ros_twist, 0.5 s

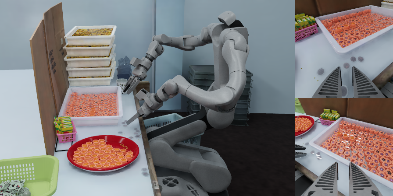R 536 -194 136, 59 32 -74, 48 -88 0, 33. L 530 57 40, 61 -39 -69, -53 -85 0, 34. Camera 616 1848 833, -10 -93 -34, -99 10 0

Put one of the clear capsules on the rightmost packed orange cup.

right_twist: {linear: {x: 0.000, y: 0.000, z: 0.000}, angular: {x: 0.00, y: 0.00, z: 0.00}}
right_gripper: {position: 0.033}
left_twist: {linear: {x: 0.013, y: -0.010, z: -0.019}, angular: {x: 0.00, y: 0.00, z: 0.00}}
left_gripper: {position: 0.033}
